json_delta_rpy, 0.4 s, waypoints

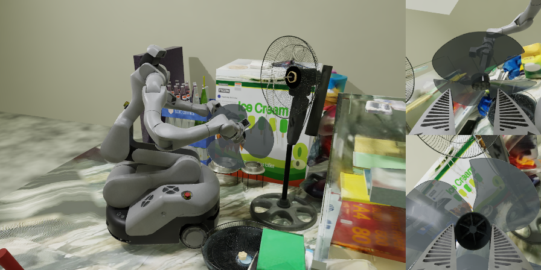R 439 -67 631, 27 87 -40, 58 -48 -66, 77. L 419 94 650, 26 -96 -3, -86 -22 -47, 95. Base. Head -18 31. Camera 151 -1920 1312, 4 94 -34, 100 -5 0

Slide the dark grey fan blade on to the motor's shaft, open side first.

{"right": {"position": {"x": -1.1, "y": 33.8, "z": 29.1}, "rotation": {"roll": 4.4, "pitch": -5.0, "yaw": 3.5}, "grip": 0.55}, "left": {"position": {"x": 7.1, "y": -28.4, "z": -0.9}, "rotation": {"roll": 1.0, "pitch": 1.7, "yaw": 2.1}}}
